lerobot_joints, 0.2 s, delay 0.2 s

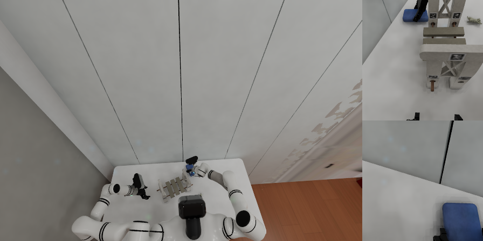R joints 67 109 -150 -40 56 36 38, 495 -62 23, 45 16 -88, 33 -94 0, 61. L joints -11 -59 113 93 -102 -59 65, 297 288 146, 20 -36 -91, -94 -33 -8, 61. Camera -101 45 1355, 66 -3 -75, -8 -100 -2
{"right_j1.pos": 66.9, "right_j2.pos": 109.0, "right_j3.pos": -150.0, "right_j4.pos": -39.7, "right_j5.pos": 56.5, "right_j6.pos": 36.0, "right_j7.pos": 38.4, "right_grip.pos": 99, "left_j1.pos": -11.0, "left_j2.pos": -58.7, "left_j3.pos": 113.3, "left_j4.pos": 92.7, "left_j5.pos": -102.1, "left_j6.pos": -58.6, "left_j7.pos": 64.9, "left_grip.pos": 99}

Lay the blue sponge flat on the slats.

{"right_j1.pos": 67.1, "right_j2.pos": 109.4, "right_j3.pos": -150.0, "right_j4.pos": -39.0, "right_j5.pos": 56.7, "right_j6.pos": 35.8, "right_j7.pos": 38.2, "right_grip.pos": 72, "left_j1.pos": -11.0, "left_j2.pos": -58.7, "left_j3.pos": 113.3, "left_j4.pos": 92.7, "left_j5.pos": -102.1, "left_j6.pos": -58.6, "left_j7.pos": 64.9, "left_grip.pos": 99}
